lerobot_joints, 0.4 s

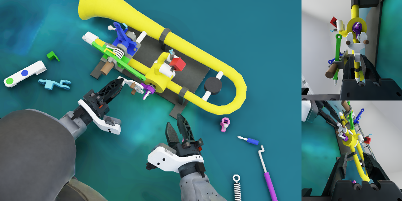R joints -34 -80 75 -17 5 -17 -37, 272 -118 114, 78 61 -15, 45 -39 80, 36. L joints -18 32 -51 -4 58 29 17, 324 41 75, 92 -38 1, 2 1 -100, 13. Camera 6 -175 949, 33 14 -93, 40 -92 0
{"right_j1.pos": -33.8, "right_j2.pos": -80.4, "right_j3.pos": 75.4, "right_j4.pos": -16.9, "right_j5.pos": 4.6, "right_j6.pos": -16.7, "right_j7.pos": -36.5, "right_grip.pos": 43, "left_j1.pos": -17.6, "left_j2.pos": 31.7, "left_j3.pos": -51.0, "left_j4.pos": -3.7, "left_j5.pos": 58.4, "left_j6.pos": 28.7, "left_j7.pos": 17.2, "left_grip.pos": 16}

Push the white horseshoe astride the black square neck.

{"right_j1.pos": -33.8, "right_j2.pos": -80.4, "right_j3.pos": 75.4, "right_j4.pos": -16.9, "right_j5.pos": 4.6, "right_j6.pos": -16.7, "right_j7.pos": -36.5, "right_grip.pos": 45, "left_j1.pos": -19.4, "left_j2.pos": 30.1, "left_j3.pos": -50.2, "left_j4.pos": -1.4, "left_j5.pos": 57.1, "left_j6.pos": 28.3, "left_j7.pos": 16.1, "left_grip.pos": 0}
